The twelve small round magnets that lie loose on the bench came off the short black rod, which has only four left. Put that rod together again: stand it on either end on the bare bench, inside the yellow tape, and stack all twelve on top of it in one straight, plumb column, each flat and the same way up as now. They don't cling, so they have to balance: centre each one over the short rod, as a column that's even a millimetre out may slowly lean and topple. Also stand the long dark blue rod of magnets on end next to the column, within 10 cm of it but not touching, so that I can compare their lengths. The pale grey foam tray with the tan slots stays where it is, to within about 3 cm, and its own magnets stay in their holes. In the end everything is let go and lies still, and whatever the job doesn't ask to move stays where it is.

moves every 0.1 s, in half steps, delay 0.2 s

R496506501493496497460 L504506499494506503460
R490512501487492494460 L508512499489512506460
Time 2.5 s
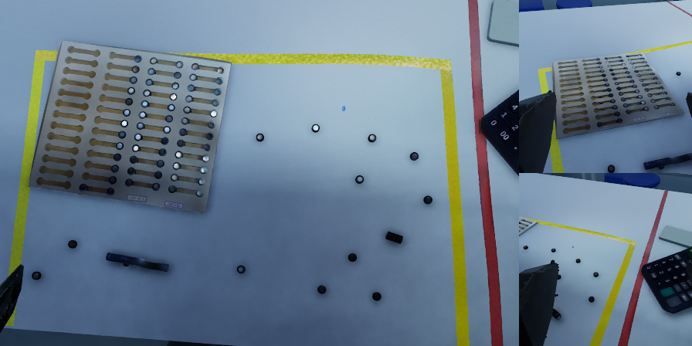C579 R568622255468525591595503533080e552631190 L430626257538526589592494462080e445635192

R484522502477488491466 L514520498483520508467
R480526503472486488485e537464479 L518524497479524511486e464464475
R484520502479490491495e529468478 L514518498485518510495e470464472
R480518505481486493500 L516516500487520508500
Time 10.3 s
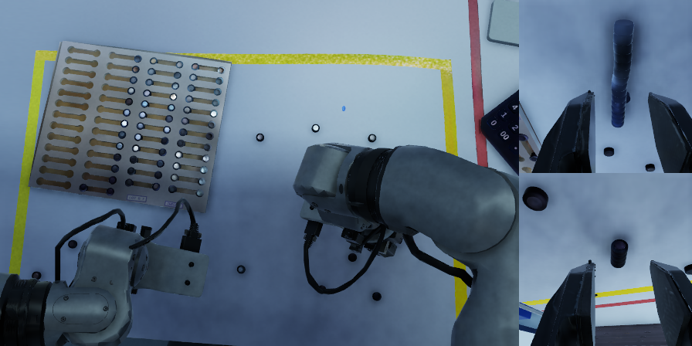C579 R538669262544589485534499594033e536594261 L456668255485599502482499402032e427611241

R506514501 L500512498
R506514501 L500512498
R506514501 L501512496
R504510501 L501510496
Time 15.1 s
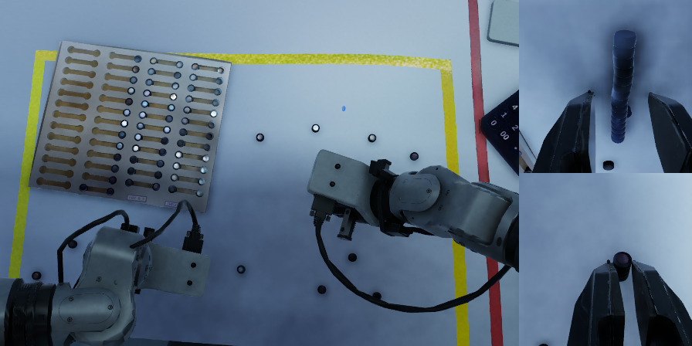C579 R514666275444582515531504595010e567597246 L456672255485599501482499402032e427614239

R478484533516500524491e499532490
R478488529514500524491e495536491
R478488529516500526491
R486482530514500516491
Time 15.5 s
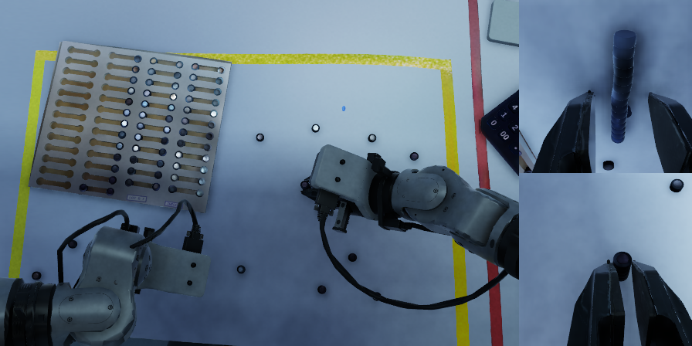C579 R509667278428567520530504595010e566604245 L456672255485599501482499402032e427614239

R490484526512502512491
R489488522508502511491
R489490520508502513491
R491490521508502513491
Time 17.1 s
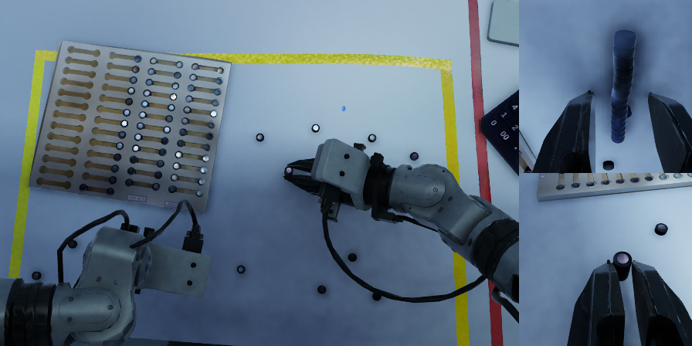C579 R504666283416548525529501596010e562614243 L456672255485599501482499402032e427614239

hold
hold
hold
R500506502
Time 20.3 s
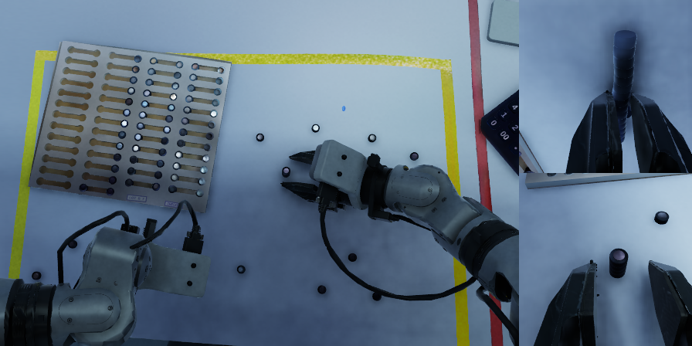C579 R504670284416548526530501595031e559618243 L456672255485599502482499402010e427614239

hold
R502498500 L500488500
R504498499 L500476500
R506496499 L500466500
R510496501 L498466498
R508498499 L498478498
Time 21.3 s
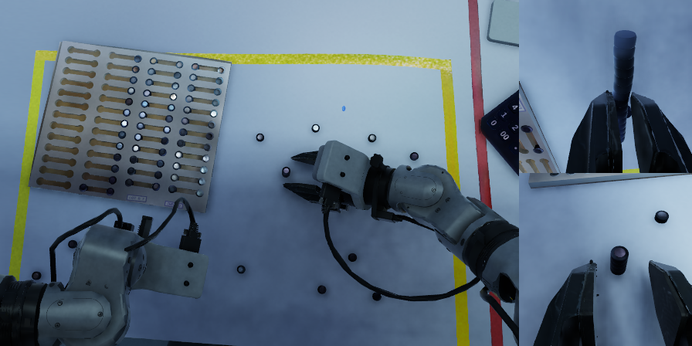C579 R505670284416548525529501596032e560617243 L456665255487599501482499402010e426610240

R512496496 L512474512498496488491
R512496496 L516484514498494486491
R516494496 L521490519497492480491
R518494495 L526494525497490476491
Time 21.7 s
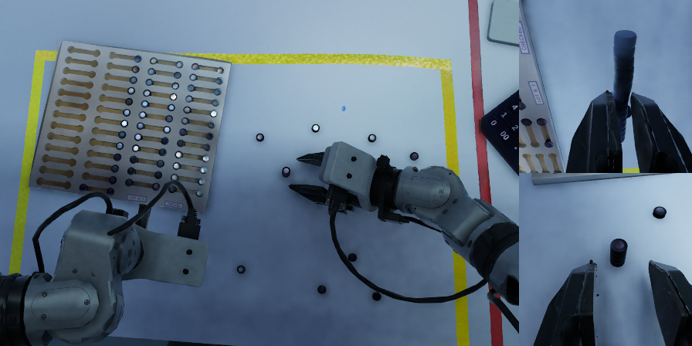C579 R507669283416548525529501596032e562616242 L459660257494600500485499401010e425608240

R514494496 L522494525499492480491e498496500
R514494496 L522492525501492482491e500496502
R518494495 L521494521497490480491
R520494497 L526494525499488476490
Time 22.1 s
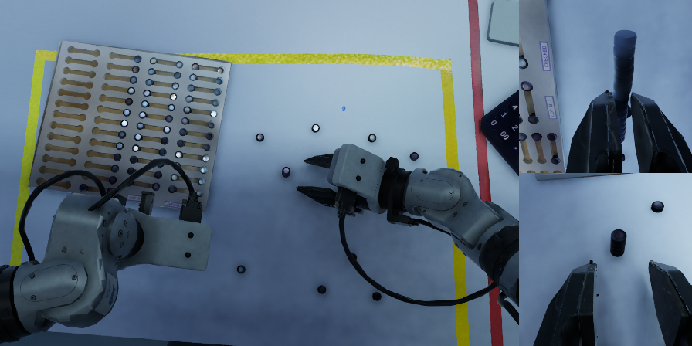C579 R509668282416548525529500596032e563615241 L463660260506600498489498401010e425610239

R516494498 L521492523499490480491
R516494498500504500493 L522490527501490480491
R518496497498506500493 L524492529501490480491
R520498497498506498500 L526492529501490476491
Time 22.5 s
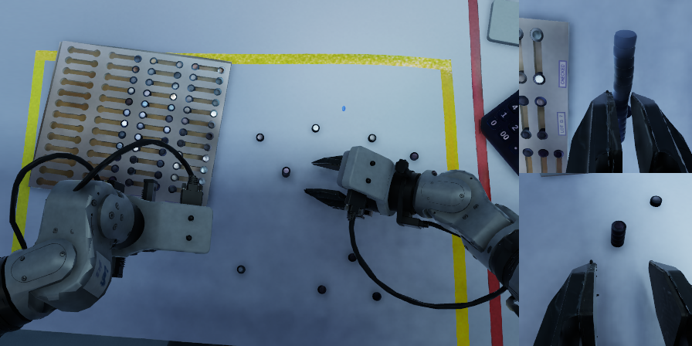C579 R512668281416548525528500596032e564615240 L466659263517599496494497400010e425611238

R518500499 L520492523501490480491
R522500499 L520490525503490479491
R526502496498506498500 L524490529503490477491
R532500497497508496500 L529490530503490475491
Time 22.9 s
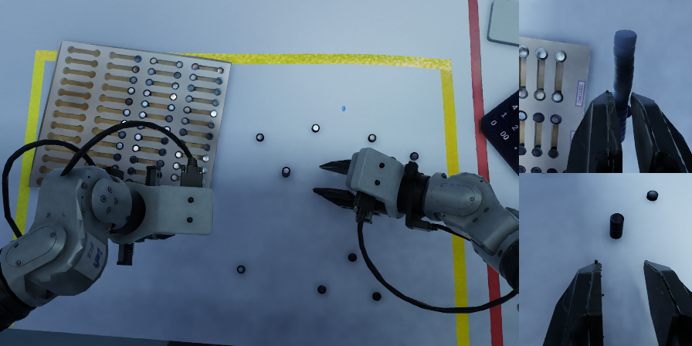C579 R514667281417549526530500596025e566613239 L470659267530595497500497400010e426614237

R526498498497506496500 L520490525501490482491
R523500495497506496500 L520490523503490481490
R527502494497506496500 L522490525503490477491
R532502495497508496500 L526490529505490475491
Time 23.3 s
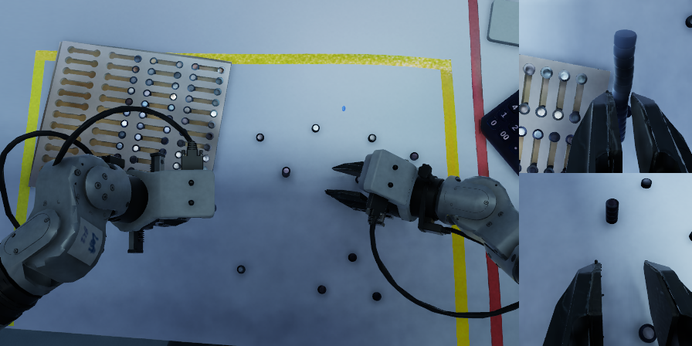C579 R518667280418551527531500595025e568612238 L474658270541591500505498400010e427616237

R526502496497506496500 L520488527503490479490
R526500496497506496500 L520490525503490479491
R530502496497506496500 L522490527505490477491
R534502495497506496500 L526490529505490475491
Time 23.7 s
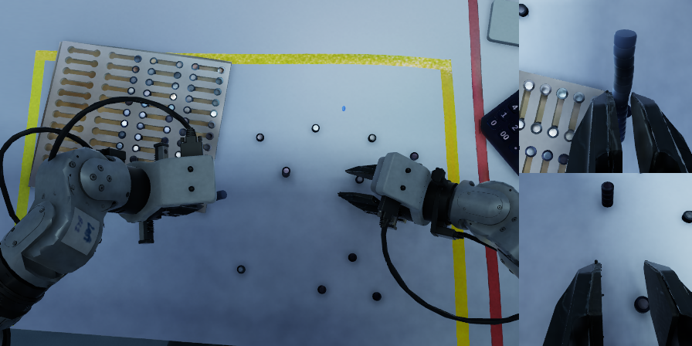C579 R523667279420553528534500594025e570610236 L478658274551586503510498401010e428620236

R528502496497506496500 L520488525505490479490
R530500496499506496500 L520490525505490479491
R532502495497508496500e512496482 L522492525505490477490
R533502493497508496500 L526490529505490475491
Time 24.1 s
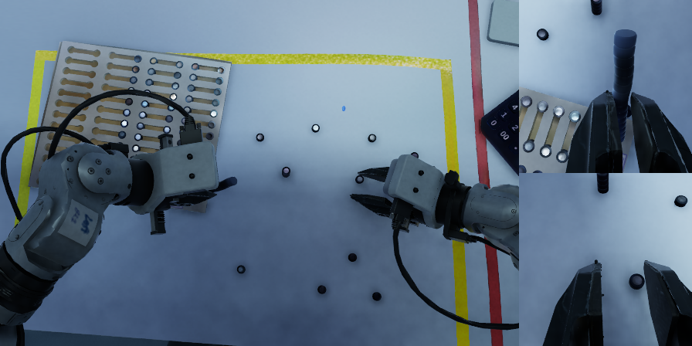C579 R527667279422555529536500593025e571609235 L482658277561579507515498401010e430623235

R526500498499506494500 L520490523505492479491
R528498498499504494500 L520490525505492479491
R529502494497504494500 L522492525507490477490
R536502495497506494500 L526492529507490475491
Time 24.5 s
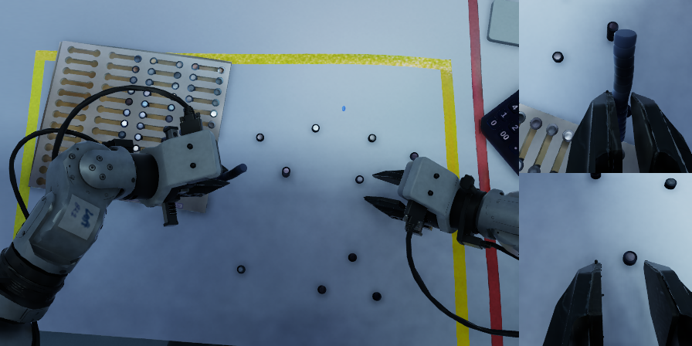C579 R531667278424557532539501592025e573608233 L486658281570571512520497402010e433626234

R530502496499504494500 L520492523505492481491
R530500498499506496500 L520492523507492481491
R534500495499506494500 L524492525507490477491
R538502495497508494500 L526492527508490473491
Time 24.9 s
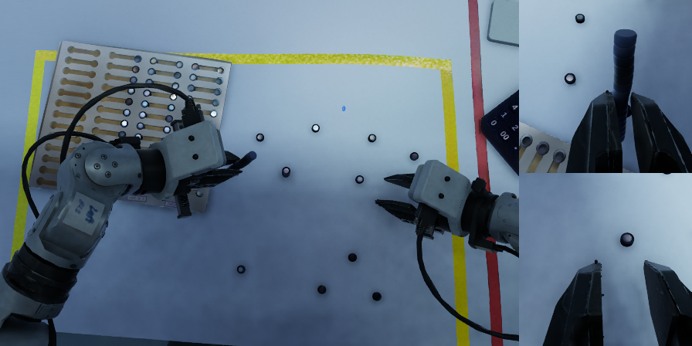C579 R535667277426559532540501592025e574607232 L489658284576562518525497403010e436629234

R532500497497506496500 L520492523507492479490
R532500495497506496500 L520492523507492479491
R536500497497508494500 L521490523509490479491
R536500497497508494500 L523490523509490477491
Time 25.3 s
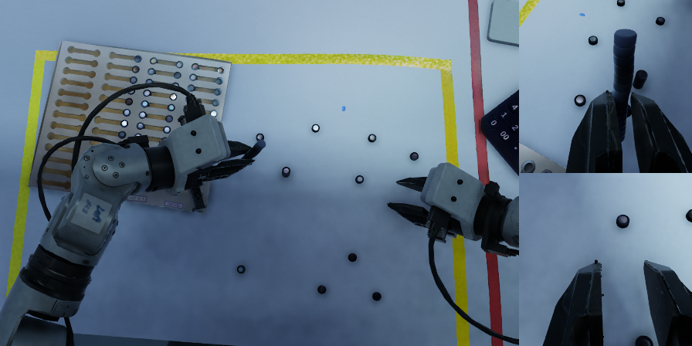C579 R539667276428562532541501591025e575606231 L493659288582552524530497405010e439632233

R532502497497508496500 L521492521507492479490
R532502497497508496500 L519490522507494481490
R532500497499508496500 L519490520508494483490
R530498498499506496500 L517488520510494482491
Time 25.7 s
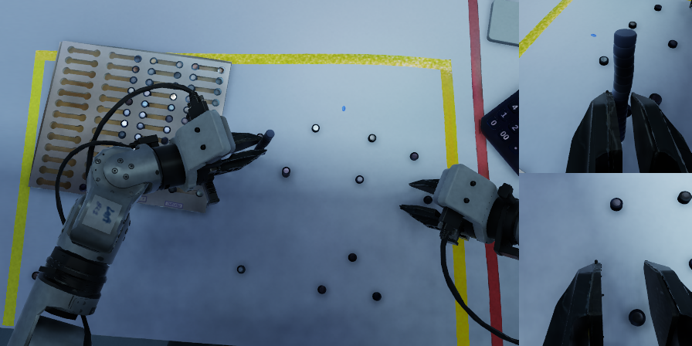C579 R543667275430564533543501590025e575605230 L497659291586542530534497406010e443635232

R528500498499506496500 L517488518508494483490
R526500498499506496500 L515488518508494485490
R526500498499506496500 L514486516508496487490
R524500499499506496500 L512486512507498489490
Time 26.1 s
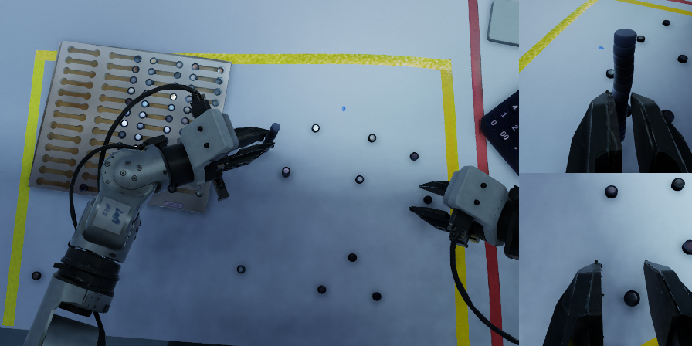C579 R545667275431565533544501590025e576604229 L499660293587535534537497407010e446636232

R522500499499506496500 L512486512507498489491
R522500499499506496500 L514486512507498489491
R522500499499506496500 L514486512507496489490
R522500499497506496500 L512488510507496489491
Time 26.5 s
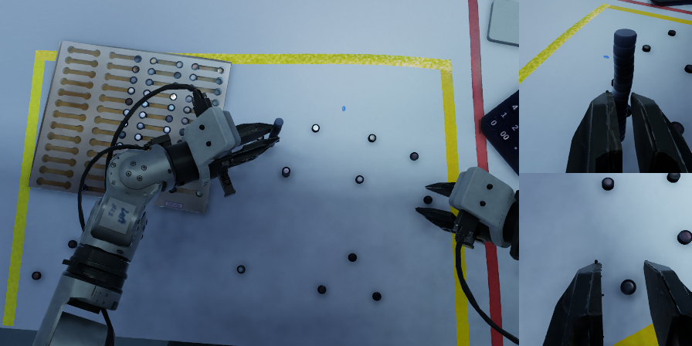C579 R547667274433566534545500589025e576604229 L501660295588529537539497408010e448637233

R524500499497506496500 L512488510507498489490
R524502499497506496500 L512488512507498489490
R524502499499506496500 L514486512507498489490
R526502498499506496500 L514488510507498489490
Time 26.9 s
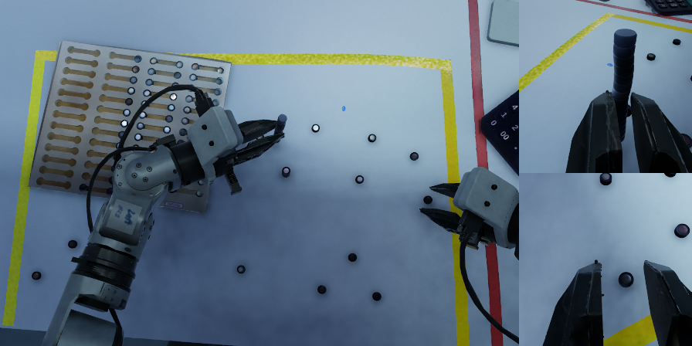C579 R549667274433566534546501589025e576603228 L502660296589524540541497409010e450637233

R524500497499506496500 L514488510507496489491
R524500499499506496500 L514488512507496489490
R520500499500506498500 L512486510505498493490
R516500498 L507486507505500495491
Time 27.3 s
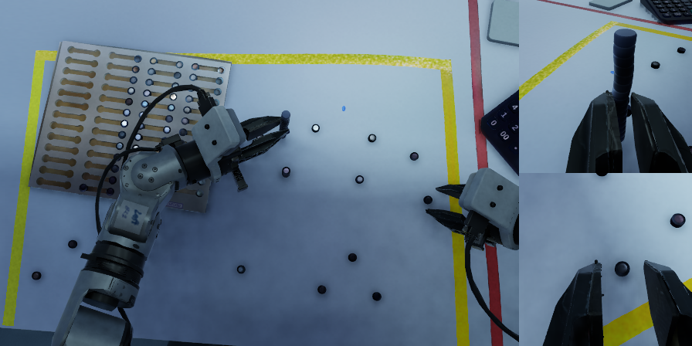C579 R551667274435567534547500588025e577603228 L504660298589519542543497410010e452637234

R514500500 L505488503
R512500500 L507488503
R512500500 L507486503
R512500500 L507486503
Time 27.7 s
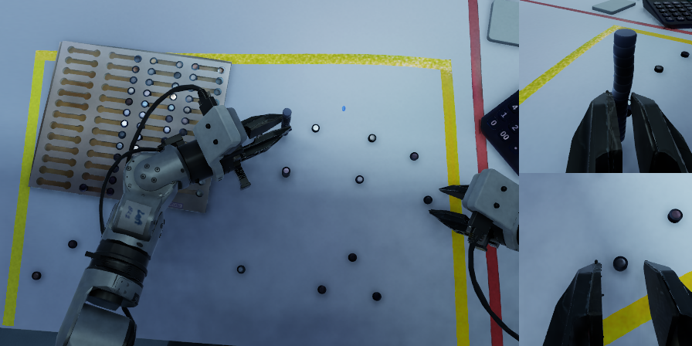C579 R551667274435567534547500588025e577603228 L504660298589518543544497410010e453638235

R510500499 L506488501
R508500499 L506490501
R504500499 L504494499
hold
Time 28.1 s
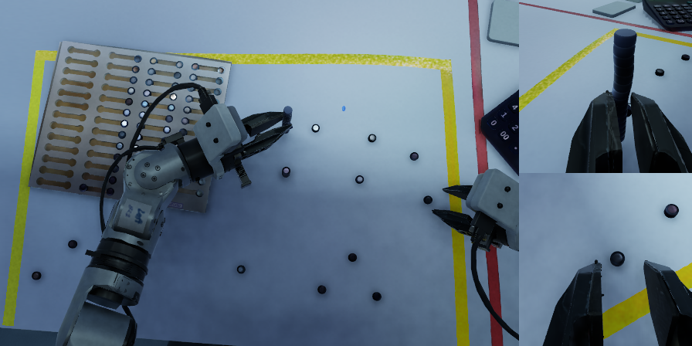C579 R552667274435568535548500588025e577603227 L504659299589517543544498410010e454637235

hold
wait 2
R498504502 L500504500
R494506503 L500508500
R490508503 L500512500
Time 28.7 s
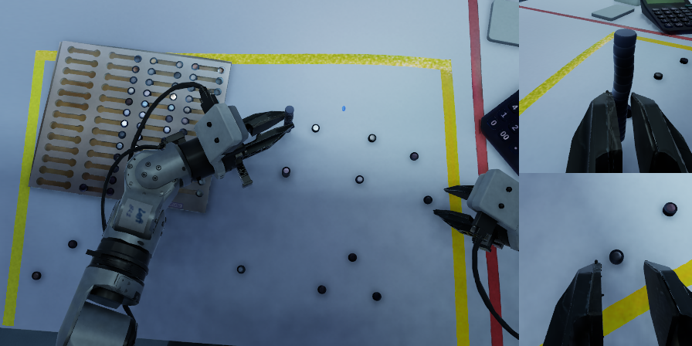C579 R553667274436568536549500587025e577603227 L505658299589516543544498410010e454637235

R486510502 L498514500
R488510502 L500514500
R488510502 L500514498
R490510501 L500512498
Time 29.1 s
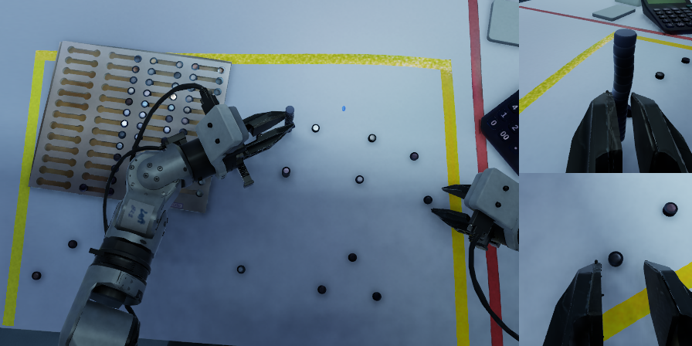C579 R552668274436568536549500587025e577603228 L505659299589515543544498410010e454637236

R490510501 L498512498
R490510501 L500510500
R490512501 L498512500
R490510501 L498510498
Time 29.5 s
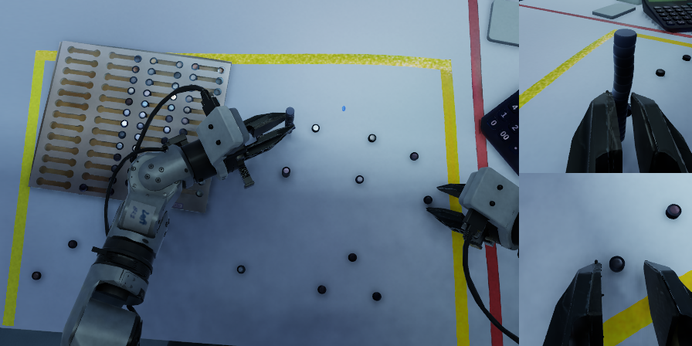C579 R551669275436567536550501587025e576605228 L505661299589515543544498410010e455637236

R492510499 L498512498
R494508499 L498512498
R494506499 L498512498
R496504499 L498508500
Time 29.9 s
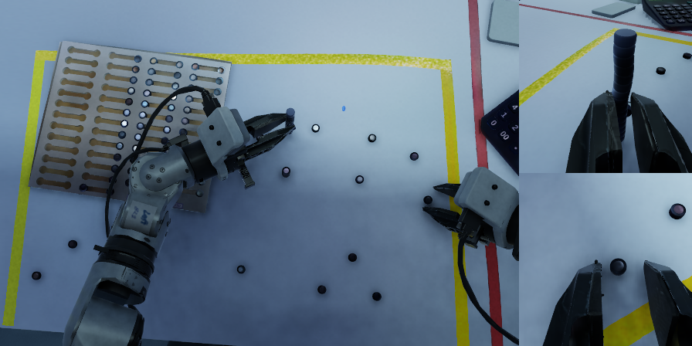C579 R550671275436567537550501587025e576606229 L505662299589515543544498410010e456637237

R493504497 L500504500
R493504497 L498504500
R493504497 L498504498
R496502499 L498504498
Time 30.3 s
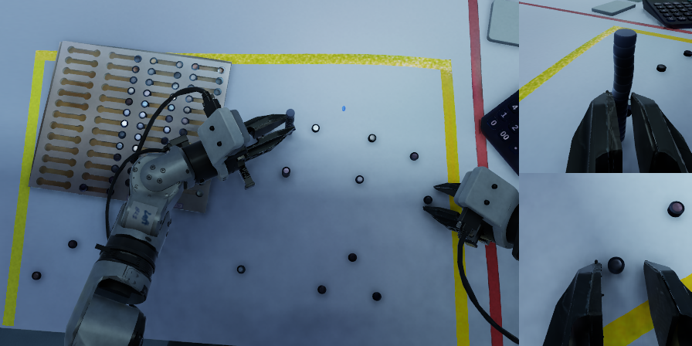C579 R551671275436568537550500587025e575606229 L505662299589515543544498410010e456637237

L498504500
L498506498
L498506498
hold
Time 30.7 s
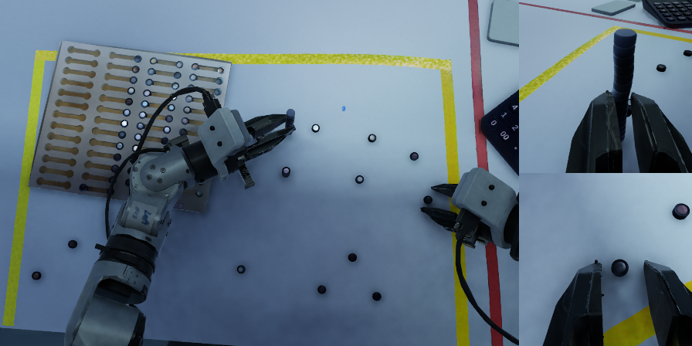C579 R550671275436568536549500587025e575606229 L505662299589515543544498410010e456637237

hold
R500502500498500500475 L500502500498500500522
R500502500498500500475 L500502500498500500523
R500500498498500500488 L500502500498500500516
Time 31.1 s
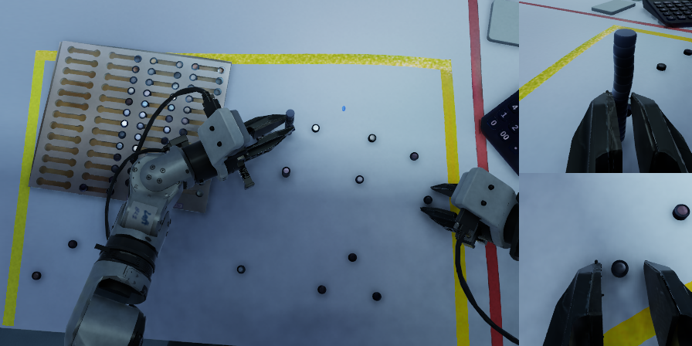C579 R550671275436568536549500587019e575606229 L505662299589515543544498410013e456637237

R500502498500500500492
R500502498500500498492
R502500498500500498492
hold
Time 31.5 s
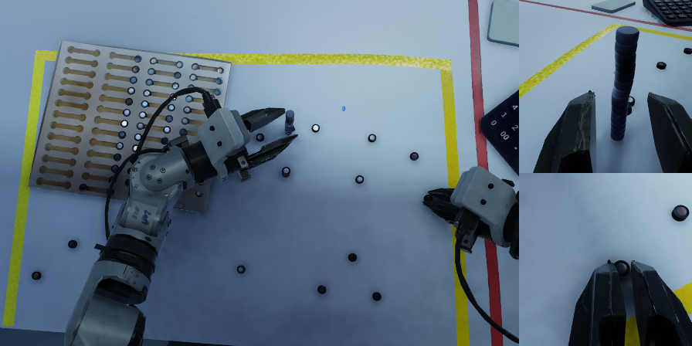C579 R550671275436568536549500587009e575606229 L505663299589516543544497410031e456637237

R502496498 L489496495
R502490500 L479490491
R500486500 L474484488
R499484504 L480482491
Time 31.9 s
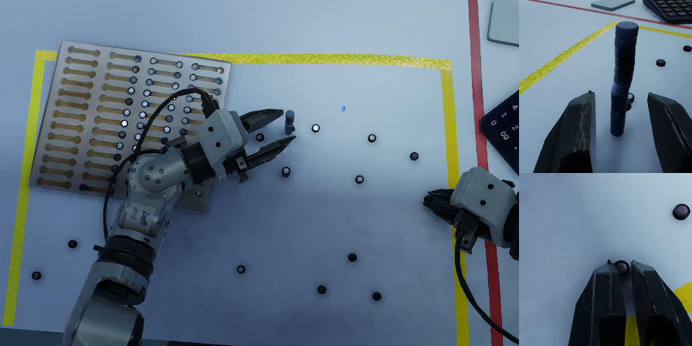C579 R550671275436568535549501587009e575606229 L504663298589517543544497410031e455637236

R493482505 L480484491502498498493
R491482507 L476486489500498500493
R489480508 L470486488
R487480506 L472486488500498500500
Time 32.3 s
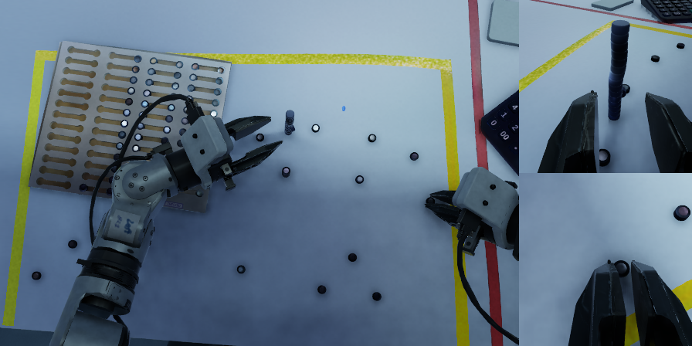C579 R550670274436569534549501587009e576604229 L500662296589517543544497410027e451638232

R489478506 L472486488
R483484506 L472488488500496502500
R481490507 L470488488499496504500
R479494507 L470490486499494504500
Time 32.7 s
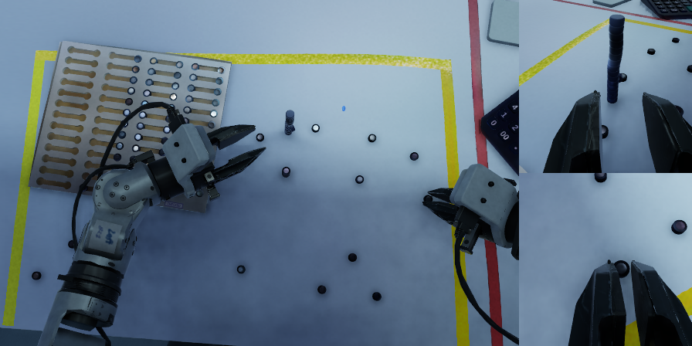C579 R548667274436569534549501587009e577601228 L495660293588519543545497411025e447638228

R479492507 L470490486499494504500
R479492509 L470490486499494504500
R479492507 L470490488499494504500
R479492509 L470492488499494504500
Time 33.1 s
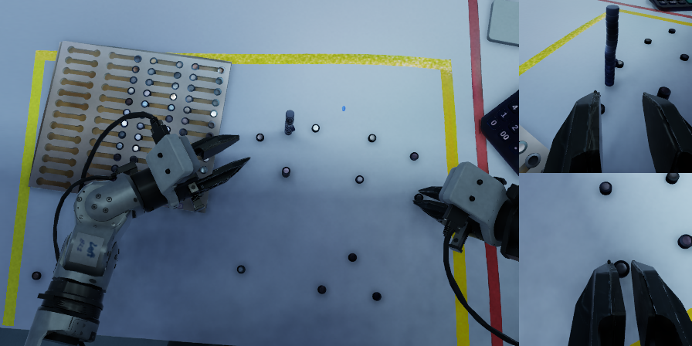C579 R545667275436569534549501587009e577600229 L490660290587523544546497411025e443638224

R483492506 L477492491
R483492508 L475492492498494502500
R481492507 L470492490499494504500
R477492509 L466494487499494504500
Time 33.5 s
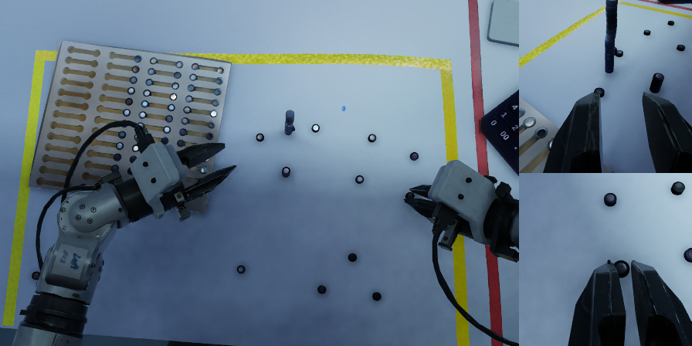C579 R542666275437569534549501587009e577600229 L486659287585526546548497412025e439636220

R475492508 L468492488499494504500
R475492508 L466492489499494504500
R473494508 L466492487499494504500
R473494508 L466492487499494504500
